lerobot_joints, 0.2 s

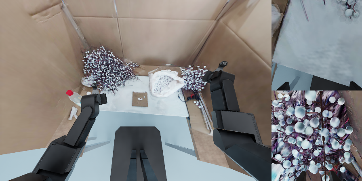R joints -12 28 -8 -85 -21 -21 62, 573 -501 227, 56 -35 -76, -52 -85 1, 23. L joints -7 -21 -14 112 10 33 -78, 431 276 166, 39 14 -91, 22 -97 -5, 57. Torso joints 0. Base. Camera 219 28 676, 49 0 -87, 0 -100 0
{"right_j1.pos": -12.1, "right_j2.pos": 28.3, "right_j3.pos": -8.0, "right_j4.pos": -85.2, "right_j5.pos": -20.9, "right_j6.pos": -21.2, "right_j7.pos": 61.6, "right_grip.pos": 23, "left_j1.pos": -7.2, "left_j2.pos": -21.5, "left_j3.pos": -14.3, "left_j4.pos": 112.1, "left_j5.pos": 9.8, "left_j6.pos": 32.7, "left_j7.pos": -78.0, "left_grip.pos": 57, "t1.pos": 0.0, "forward.pos": 0.0, "left.pos": 0.0, "turn_left.pos": 0.0}

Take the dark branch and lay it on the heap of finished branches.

{"right_j1.pos": -11.9, "right_j2.pos": 28.5, "right_j3.pos": -8.2, "right_j4.pos": -85.2, "right_j5.pos": -20.9, "right_j6.pos": -21.3, "right_j7.pos": 61.6, "right_grip.pos": 24, "left_j1.pos": -7.2, "left_j2.pos": -21.5, "left_j3.pos": -14.3, "left_j4.pos": 112.1, "left_j5.pos": 9.8, "left_j6.pos": 32.7, "left_j7.pos": -78.0, "left_grip.pos": 58, "t1.pos": 0.0, "forward.pos": 0.0, "left.pos": 0.0, "turn_left.pos": 0.0}
